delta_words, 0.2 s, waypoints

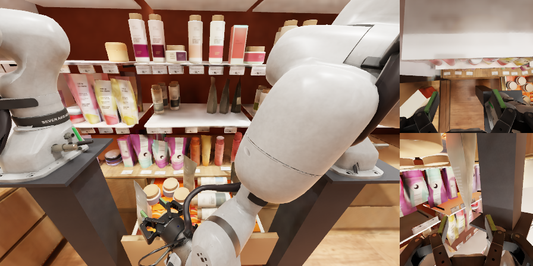R -164 469 323, -74 9 66, -67 -9 -74, 68. L -700 -105 547, 0 87 49, 100 -2 4, 91. Camera 851, 1 46 89, 100 -1 0

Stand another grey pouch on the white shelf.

R left 22 down 1 away 19 tipaway 0 close 1
